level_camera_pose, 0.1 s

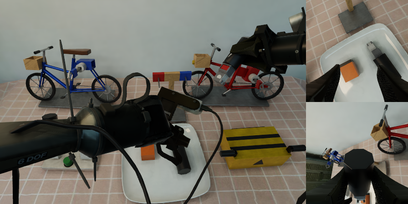R 204 260 411, -62 46 63, 66 75 9, 36. L 10 414 294, 8 85 53, 91 15 -38, 57. Camera 541, -2 72 70, 100 2 0
R551565353438546563566575509036 L503604324508585553591515462057

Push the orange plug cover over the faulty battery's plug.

R551565353438546563566575509000 L498608322502589546598508481059
